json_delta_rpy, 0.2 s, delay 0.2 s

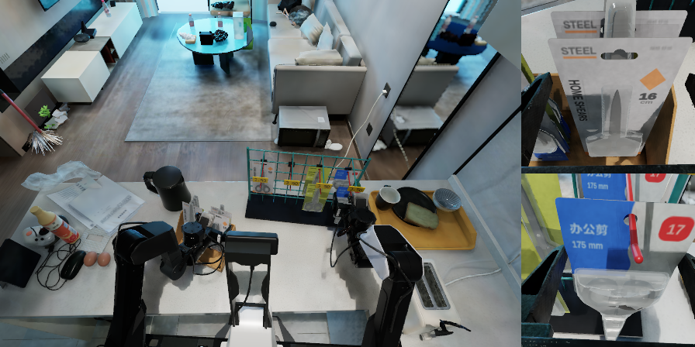R 482 -316 268, 98 -5 -20, -5 -100 0, 83. L 397 157 177, 85 -28 -44, -31 -95 0, 100. Camera -43 -19 1051, 62 2 -79, 6 -100 1

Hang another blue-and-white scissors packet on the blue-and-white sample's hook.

{"right": {"position": {"x": 0.2, "y": 0.2, "z": 0.3}, "rotation": {"roll": -0.2, "pitch": 0.0, "yaw": 0.1}, "grip": 0.48}, "left": {"grip": 0.96}}
